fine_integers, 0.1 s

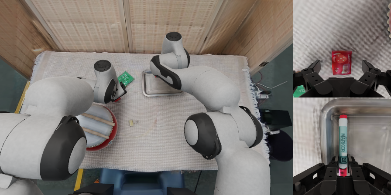R 741 -118 26, 0 -1 -100, -99 -12 0, 15. L 576 179 15, 0 1 -100, -65 76 1, 85. Camera 219 -14 889, 38 1 -92, 5 -100 2
74141,-11770,2613,23524,-20790,96,1541,57590,17851,1539,-10894,29450,106,8468

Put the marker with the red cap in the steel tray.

74137,-11768,2239,23509,-20777,103,7,57585,17826,1538,-10898,29450,103,8464
